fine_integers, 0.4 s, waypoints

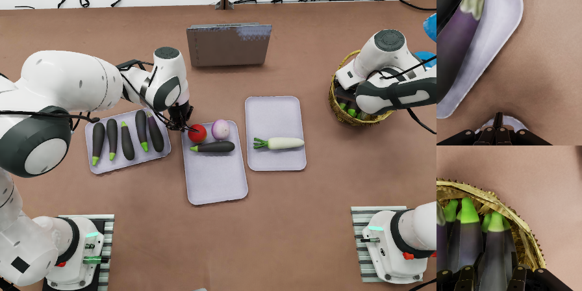R 491 -439 81, 12 -11 -99, 37 93 -6, 38. L 384 176 28, -24 1 -97, 78 -60 -20, 0. Camera -28 45 1025, 32 0 -95, -2 -100 0
49073,-43932,8121,5612,29465,-1358,3757,38396,17593,2784,-26871,-13451,3171,0

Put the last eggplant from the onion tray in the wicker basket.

48362,-43581,12536,5847,29197,-1421,3707,38315,17591,2183,-26830,-13408,3160,6
